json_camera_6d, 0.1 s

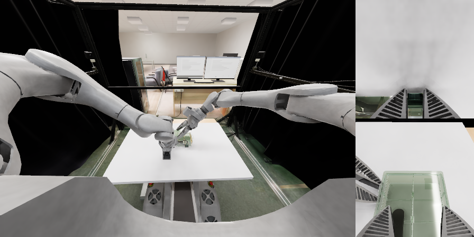R 4 106 721, -65 64 41, -3 -55 83, 80. L -55 193 672, -1 45 89, -100 1 -2, 25. Base. Camera 548, 0 -84 -55
{"right": {"position": [0.004, 0.106, 0.721], "rotation": [-0.761, -0.530, -0.375, -0.026, -0.553, 0.833], "gripper": 0.080}, "left": {"position": [-0.055, 0.193, 0.672], "rotation": [0.016, 0.891, -0.453, -1.000, 0.008, -0.019], "gripper": 0.025}, "base": [0.000, 0.000, 0.000]}

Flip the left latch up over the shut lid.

{"right": {"position": [0.004, 0.111, 0.721], "rotation": [-0.763, -0.530, -0.371, -0.026, -0.548, 0.836], "gripper": 0.080}, "left": {"position": [-0.053, 0.195, 0.666], "rotation": [0.015, 0.891, -0.453, -1.000, 0.008, -0.017], "gripper": 0.023}, "base": [0.000, 0.000, 0.000]}
